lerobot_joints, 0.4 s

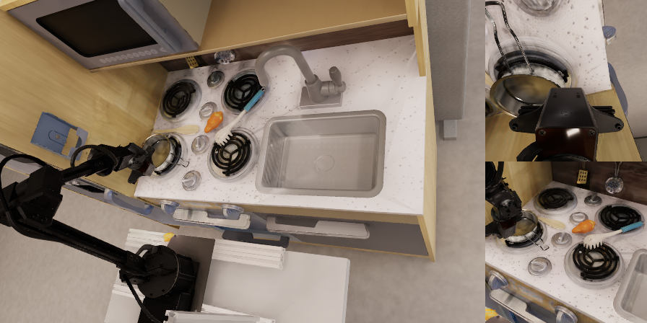R joints 24 7 46 56 24 87, 240 164 112, 18 44 -88, -92 38 0, 9. Camera -8 -500 767, 32 48 -81, 17 -87 -46
{"j1.pos": 23.9, "j2.pos": 6.8, "j3.pos": 45.5, "j4.pos": 56.1, "j5.pos": 24.5, "j6.pos": 86.7, "grip.pos": 16}

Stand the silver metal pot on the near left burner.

{"j1.pos": 24.2, "j2.pos": 7.5, "j3.pos": 45.5, "j4.pos": 54.1, "j5.pos": 24.2, "j6.pos": 88.3, "grip.pos": 0}
